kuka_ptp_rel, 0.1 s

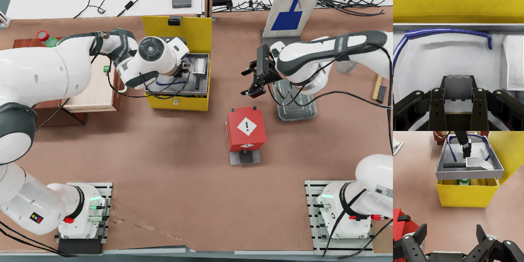R joints -41 31 76 -138 44 170 -102, 455 -149 171, 7 70 -71, 99 -10 0, 88. L joints -32 16 -7 -122 30 156 -60, 519 121 184, 40 -8 -91, -10 -99 5, 35. Camera -39 5 1038, 32 4 -95, -1 -100 -5

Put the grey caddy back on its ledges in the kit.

R: GRIP(87.9)
L: PTP_REL {A1 -0.08, A2 0.25, A3 0.16, A4 -0.07, A5 0.27, A6 0.30, A7 -0.25}
L: GRIP(0.1)
